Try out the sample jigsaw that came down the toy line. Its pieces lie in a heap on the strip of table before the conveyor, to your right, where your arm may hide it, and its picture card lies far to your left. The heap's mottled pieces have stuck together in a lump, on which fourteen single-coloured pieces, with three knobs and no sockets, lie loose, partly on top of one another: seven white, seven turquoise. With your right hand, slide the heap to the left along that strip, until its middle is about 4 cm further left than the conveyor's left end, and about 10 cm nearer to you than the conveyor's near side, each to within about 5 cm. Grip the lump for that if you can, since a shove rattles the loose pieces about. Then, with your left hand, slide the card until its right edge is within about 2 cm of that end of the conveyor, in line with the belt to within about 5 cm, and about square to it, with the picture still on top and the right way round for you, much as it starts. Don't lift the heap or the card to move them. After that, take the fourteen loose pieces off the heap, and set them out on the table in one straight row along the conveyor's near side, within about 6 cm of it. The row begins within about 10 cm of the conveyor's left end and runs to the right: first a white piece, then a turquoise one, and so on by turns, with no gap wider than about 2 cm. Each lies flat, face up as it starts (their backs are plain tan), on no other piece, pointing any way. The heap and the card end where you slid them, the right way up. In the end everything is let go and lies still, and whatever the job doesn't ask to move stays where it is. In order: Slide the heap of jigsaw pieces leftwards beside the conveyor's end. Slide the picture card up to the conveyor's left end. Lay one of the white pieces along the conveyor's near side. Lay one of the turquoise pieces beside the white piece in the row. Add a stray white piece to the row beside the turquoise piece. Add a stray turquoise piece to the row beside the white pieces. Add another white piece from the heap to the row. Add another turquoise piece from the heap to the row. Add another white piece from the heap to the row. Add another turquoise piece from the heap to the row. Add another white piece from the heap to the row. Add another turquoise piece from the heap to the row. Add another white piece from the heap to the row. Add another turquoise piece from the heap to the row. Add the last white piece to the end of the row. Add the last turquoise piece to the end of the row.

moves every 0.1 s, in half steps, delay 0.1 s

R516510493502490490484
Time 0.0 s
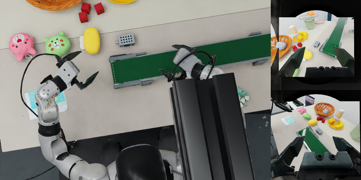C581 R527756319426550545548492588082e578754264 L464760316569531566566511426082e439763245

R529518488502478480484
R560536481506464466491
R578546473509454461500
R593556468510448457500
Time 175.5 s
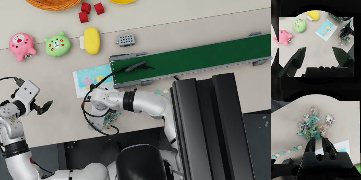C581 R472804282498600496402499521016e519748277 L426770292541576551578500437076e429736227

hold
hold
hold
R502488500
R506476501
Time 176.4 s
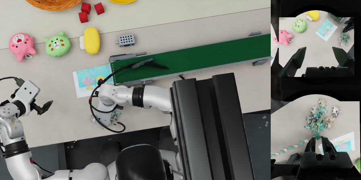C581 R481800286497600497403498525016e529745281 L426770292541576551578500437076e429736227

R640504517500502498500
R638502517e625474493
R633502518500496500500e616472479
R637504521498498500500
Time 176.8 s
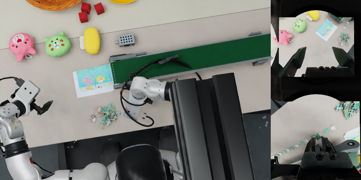C581 R507799292499600498405500531016e551741283 L426770292541576551578500437076e429736227

R636506523498500500500
R639504528
R641506530500500500500
R646506533500502500500
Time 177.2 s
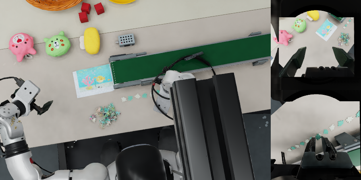C581 R532799297499600498406500534016e568737276 L426770292541576551578500437076e429736227

R648506534500502498500
R652504535500504498500
R637514527499506496500
R626522523499508496500
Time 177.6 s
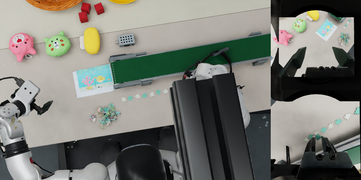C581 R557800305499600500407499536016e573737272 L426770292541576551578500437076e429736227

R588528512499506496500
R569528503497508493500
R544522496497506495500
R532518493497504495500
